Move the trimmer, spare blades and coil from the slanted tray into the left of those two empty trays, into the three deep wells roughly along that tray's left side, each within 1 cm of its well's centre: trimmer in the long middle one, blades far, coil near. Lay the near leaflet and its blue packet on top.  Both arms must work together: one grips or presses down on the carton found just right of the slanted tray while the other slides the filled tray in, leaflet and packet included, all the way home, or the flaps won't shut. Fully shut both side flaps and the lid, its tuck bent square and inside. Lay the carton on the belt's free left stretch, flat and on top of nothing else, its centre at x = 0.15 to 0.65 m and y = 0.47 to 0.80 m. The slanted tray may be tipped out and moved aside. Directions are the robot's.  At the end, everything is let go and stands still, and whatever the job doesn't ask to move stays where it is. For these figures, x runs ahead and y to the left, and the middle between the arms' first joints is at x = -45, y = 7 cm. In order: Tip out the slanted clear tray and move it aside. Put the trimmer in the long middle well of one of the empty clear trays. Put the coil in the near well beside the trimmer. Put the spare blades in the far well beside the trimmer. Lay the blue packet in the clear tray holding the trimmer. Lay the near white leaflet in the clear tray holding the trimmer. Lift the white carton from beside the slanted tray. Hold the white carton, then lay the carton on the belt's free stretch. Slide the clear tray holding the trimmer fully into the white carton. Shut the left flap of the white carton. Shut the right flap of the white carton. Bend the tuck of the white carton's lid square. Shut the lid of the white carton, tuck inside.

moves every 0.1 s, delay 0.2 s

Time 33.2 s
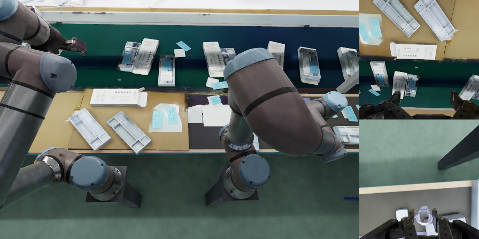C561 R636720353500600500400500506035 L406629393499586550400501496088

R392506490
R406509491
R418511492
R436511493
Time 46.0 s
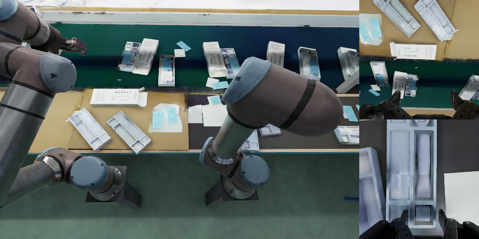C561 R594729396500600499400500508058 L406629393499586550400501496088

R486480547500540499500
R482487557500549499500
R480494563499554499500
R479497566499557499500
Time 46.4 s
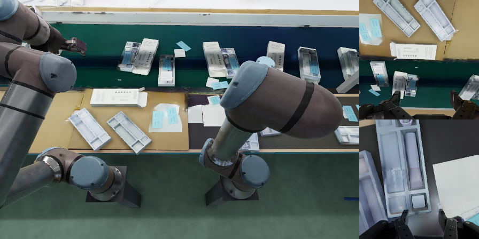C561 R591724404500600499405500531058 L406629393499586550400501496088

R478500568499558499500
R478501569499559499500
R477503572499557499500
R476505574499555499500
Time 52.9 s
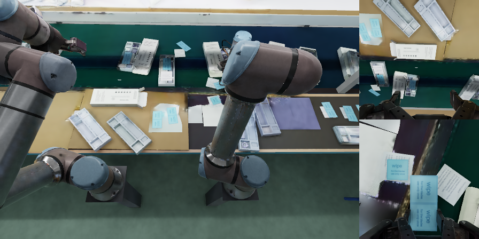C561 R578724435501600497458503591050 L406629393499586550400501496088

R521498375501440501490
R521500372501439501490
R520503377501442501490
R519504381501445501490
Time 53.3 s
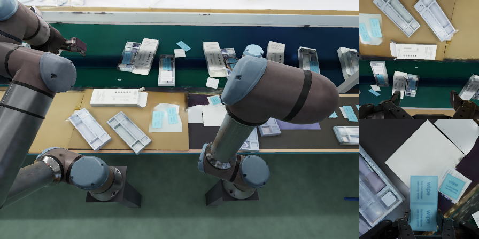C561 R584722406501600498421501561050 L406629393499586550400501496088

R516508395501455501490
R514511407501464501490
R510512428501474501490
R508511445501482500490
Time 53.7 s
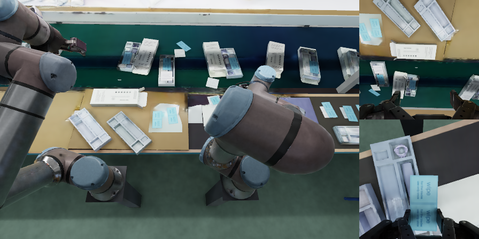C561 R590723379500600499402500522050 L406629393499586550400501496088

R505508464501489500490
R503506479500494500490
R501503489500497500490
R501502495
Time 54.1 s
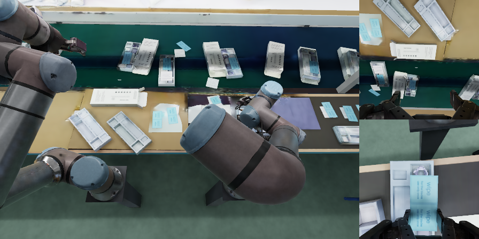C561 R592725366500600500400500507050 L406629393499586550400501496088

R500501497
hold
hold
hold
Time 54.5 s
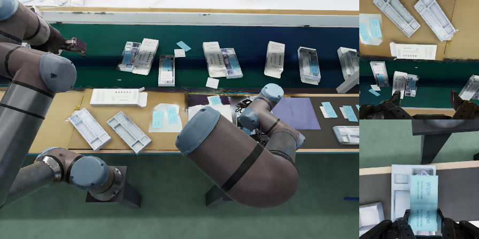C561 R593725365500600500400500506050 L406629393499586550400501496088

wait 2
R501507502
R501513503
R501517503
R500519503
R500515502
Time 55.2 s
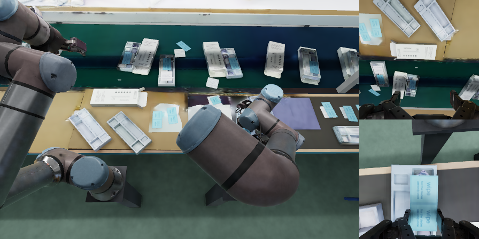C561 R593727365500600500400500507050 L406629393499586550400501496088

R500510501
R500506501
R500503501
hold
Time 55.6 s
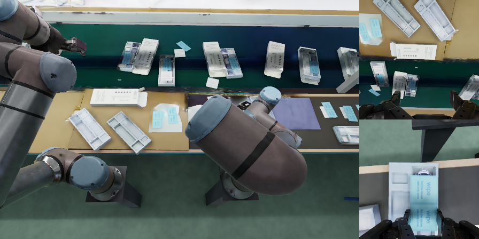C561 R593731365500600500400500507050 L406629393499586550400501496088

hold
hold
hold
hold
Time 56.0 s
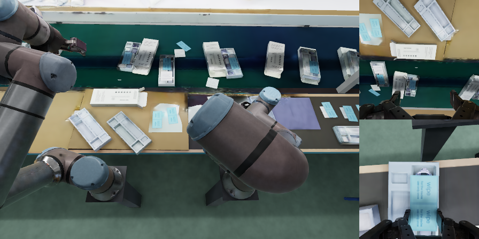C561 R593731366500600500400500507050 L406629393499586550400501496088

R499499500500500500527
R500499500500500500527
R500499500500500500527
R500499500500500500527
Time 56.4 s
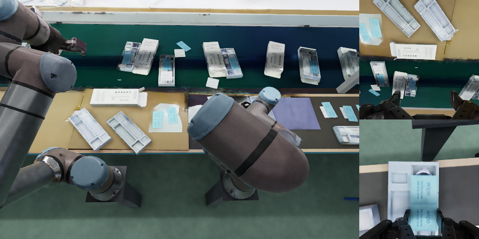C561 R593731366500600500400500506052 L406629393499586550400501496088

R499489503500500500523
R498480507500501500508
R490479528500502500500
R483481548500504500500
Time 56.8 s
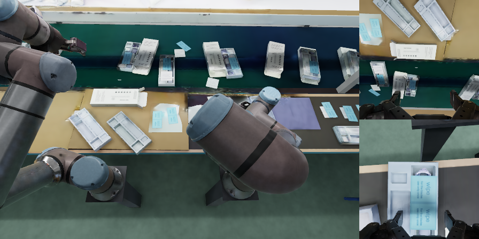C561 R593730366500600500400500507077 L406629393499586550400501496088

R474487571500505500500
R467493589500507500500
R462497601501507500500
R459500608501508500500
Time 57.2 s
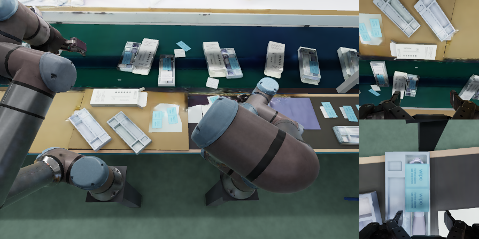C561 R588725378500600499400500510077 L406629393499586550400501496088

R457501612501508500500
R456502613500508500500
R456502613500508500500
R456502613500508500500
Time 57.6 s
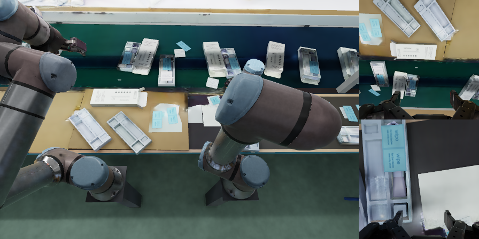C561 R578724403500600500401500516077 L406629393499586550400501496088

R458504606500508500500
R461506601500507500500
R466509587500506500500
R470511576500505500500
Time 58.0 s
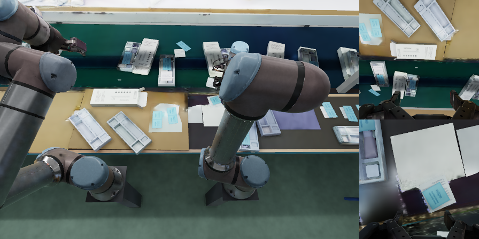C561 R566725432500600500403500524077 L406629393499586550400501496088

R477511559500504500500
R482511546
R488508530
R493506518
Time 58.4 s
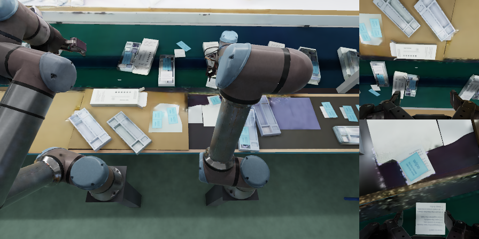C561 R560727446500600500404500527077 L406629393499586550400501496088

R496504509
R498503505
R499502502
hold
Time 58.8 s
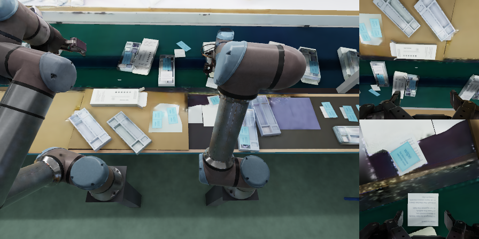C561 R558728451500600500404500528077 L406629393499586550400501496088

hold
hold
hold
hold
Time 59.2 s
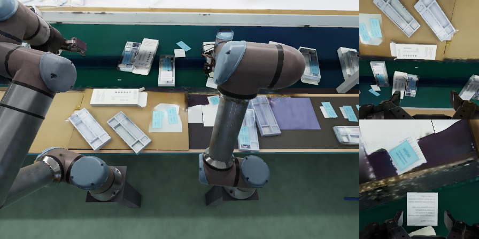C561 R558728451500600500404500528077 L406629393499586550400501496088

R501509499
R501518499
R501523499
R501525499
R501523499
R501520499
R501514499
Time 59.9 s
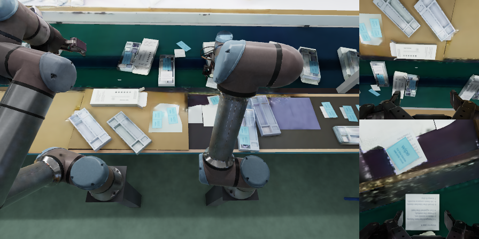C561 R558733451500600500404500527077 L406629393499586550400501496088

R501510499
R501506499
R501503500
R501502500
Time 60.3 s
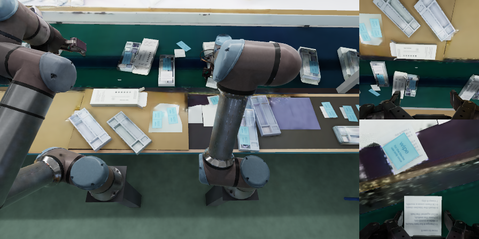C561 R558737450500600500404500527077 L406629393499586550400501496088

hold
hold
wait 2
R501500500500499500480
R500499500500499500480
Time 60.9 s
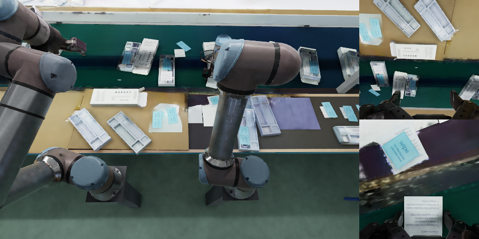C561 R558737450500600500404500528077 L406629393499586550400501496088

R500499500500499500480
hold
R500499500500500500488
R500500500500500500488
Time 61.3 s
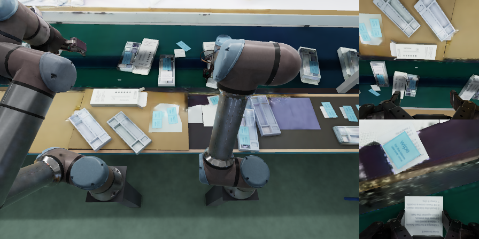C561 R558737451500600500404500527069 L406629393499586550400501496088

R500500500500500500488
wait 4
R500496500
R500491500
R500480499
R501469499
R510460484500498500490
R520456468500497500490
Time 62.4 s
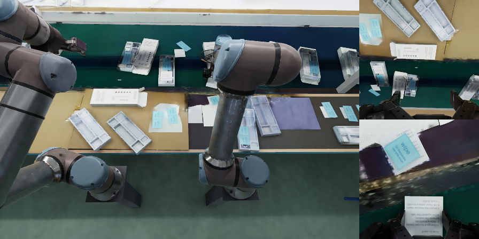C561 R558735450500600500404500527069 L406629393499586550400501496088

R534464444500494500490
R545476423500493500490
R553486409500491500490
R557493400500490500490
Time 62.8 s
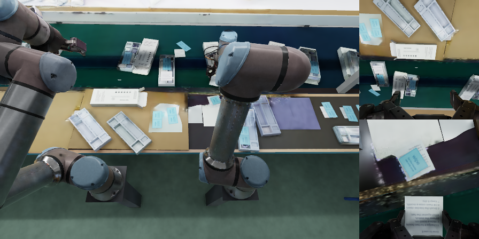C561 R564725441500600499403500524069 L406629393499586550400501496088

R559497396501490500490
R560499394501490500490
R557501399501491500490
R554503403500491500490
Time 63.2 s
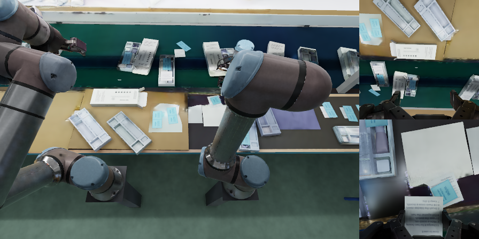C561 R579724418500600500401500516069 L406629393499586550400501496088

R547506416500493500490
R541508426500494500490
R532509443500496500490
R525508455
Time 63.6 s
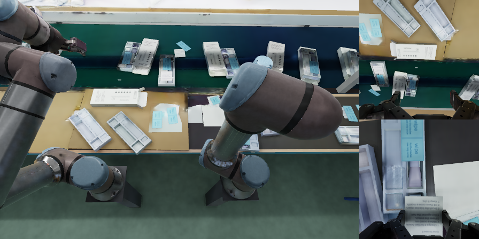C561 R593725396500600500400500509069 L406629393499586550400501496088

R516506471
R510504482
R505502491
R503501496
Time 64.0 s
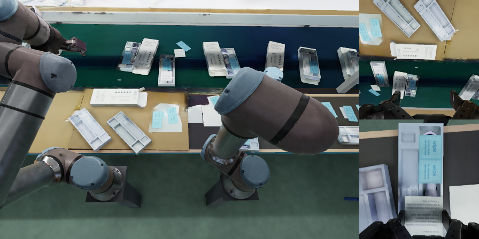C561 R599726386499600500400499507069 L406629393499586550400501496088

R501500498
hold
hold
hold
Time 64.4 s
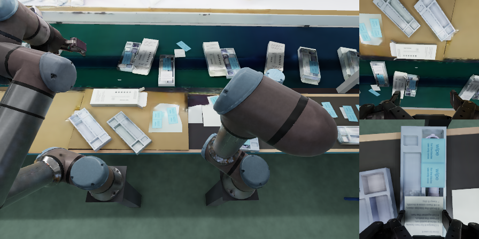C561 R599727385500600500400500507069 L406629393499586550400501496088

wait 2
R500507500
R500514500
R500518500
R500520500
R500515499
R499511499
R499506499
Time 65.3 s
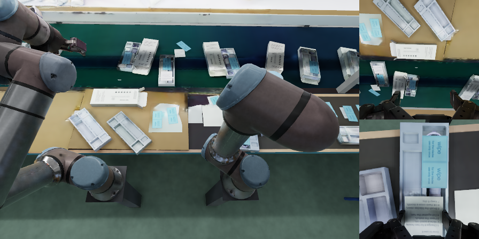C561 R599731385500600500400500507069 L406629393499586550400501496088

R499504500
R500502500
hold
hold
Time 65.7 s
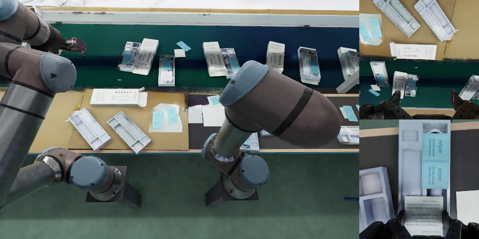C561 R599732385500600500400500507069 L406629393499586550400501496088

hold
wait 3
R500499500500500500514
R500499500500500500511
R500499500500500500511
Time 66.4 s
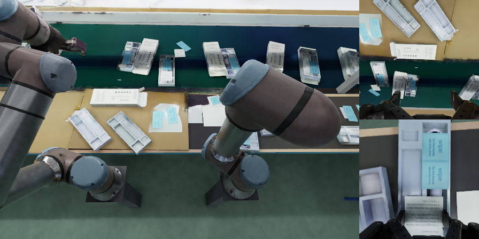C561 R599732385500600500400500507069 L406629393499586550400501496088

R500499500500500500511
R501487501501500500509
R501475502
R511466520506501498500
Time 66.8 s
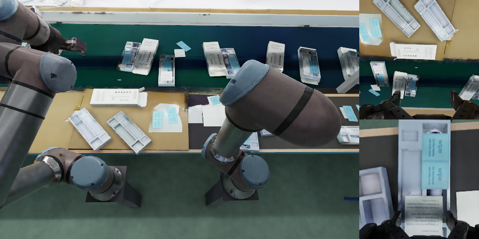C561 R599732385500600500400500507080 L406629393499586550400501496088

R521460537510503497500
R535468563517505496500
R547477583522506495500
R555486598527508494500
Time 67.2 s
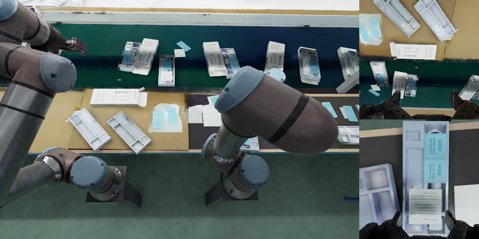C561 R603723393502600507400501509080 L406629393499586550400501496088

R560493606529508494500
R562497610530509493500
R564498612531509493500
R564499612531509493500
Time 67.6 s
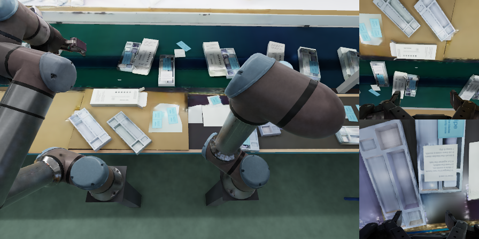C561 R615720415506596527401502515080 L406629393499586550400501496088

R564500612531509493500
R561501607529508494500
R558503603527507494500
R550506590523506495500
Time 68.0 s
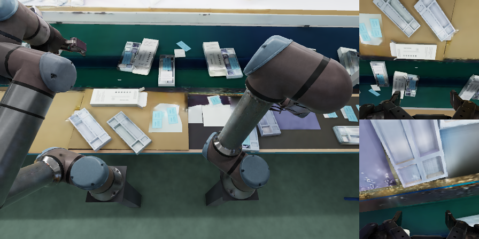C561 R630720442514586550403502523080 L406629393499586550400501496088

R543509579519505496500
R533510562514503497500
R525511548510502498500
R516508532506501499500
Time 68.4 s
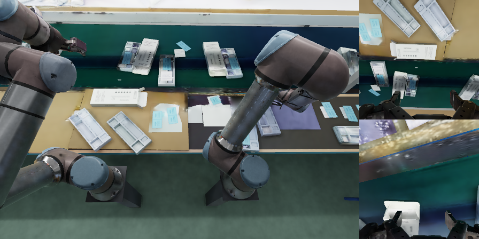C561 R641721464520574564404501528080 L406629393499586550400501496088

R509506519503501500500
R504504510
R501503505
R500503503
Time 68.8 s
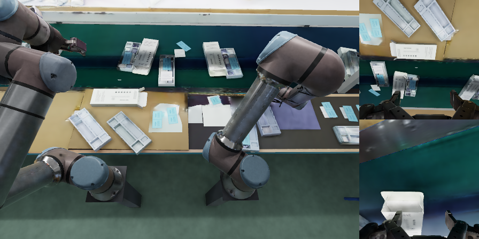C561 R645722472521571567404500530080 L406629393499586550400501496088

R499503501
R499502501
hold
hold
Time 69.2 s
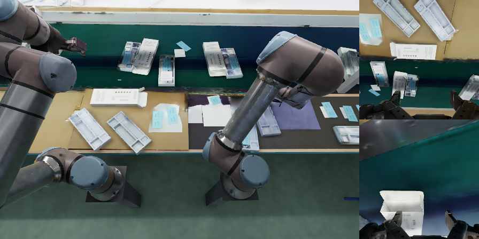C561 R645723472521571567405500530080 L406629393499586550400501496088

hold
hold
R501507505500500499460
R502514511500499499460
R503518515500499500460
